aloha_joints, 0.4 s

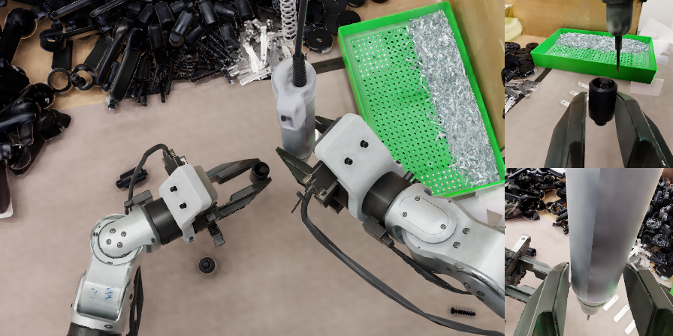R joints -54 -43 26 -24 66 49 -5, 326 10 182, 57 72 -40, 77 -63 -3, 38. L joints -19 29 -5 -3 -20 10 -48, 307 57 90, 52 -84 -17, -85 -53 -1, 20. Camera 142 8 852, 22 7 -97, 6 -100 -6
[-0.332, 0.511, -0.094, -0.044, -0.343, 0.171, -0.843, 0.24, -0.948, -0.744, 0.449, -0.418, 1.154, 0.862, -0.081, 0.46]

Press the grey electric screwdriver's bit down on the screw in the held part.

[-0.424, 0.714, -0.152, -0.234, -0.330, 0.685, -0.798, 0.00, -0.936, -0.774, 0.392, -0.306, 1.069, 0.746, -0.004, 0.00]
